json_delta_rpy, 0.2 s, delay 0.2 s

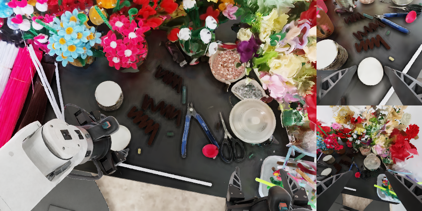R 241 -187 170, 79 15 -60, 15 -99 -5, 82. L 289 111 12, 32 -38 -87, -77 -64 0, 68. Camera 108 -21 1059, 25 5 -97, 18 -98 0

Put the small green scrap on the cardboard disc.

{"left": {"position": {"x": 0.9, "y": -2.6, "z": 11.1}, "rotation": {"roll": -0.1, "pitch": -0.1, "yaw": -0.4}, "grip": 0.79}}
